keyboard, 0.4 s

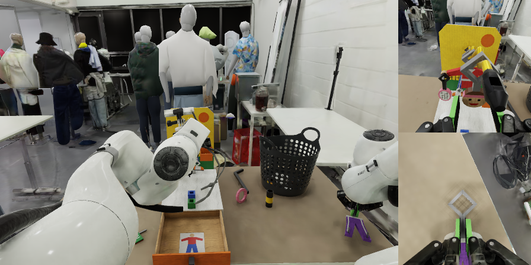R 531 561 709, 15 94 30, 90 -1 -43, 9. L -39 305 750, 2 25 97, 99 -16 2, 44. Camera 611, -1 34 94, 100 2 0

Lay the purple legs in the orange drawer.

R> a102 r20 w12 k4 e1 x9 L> a13 r7 s33 k2 q1 z7
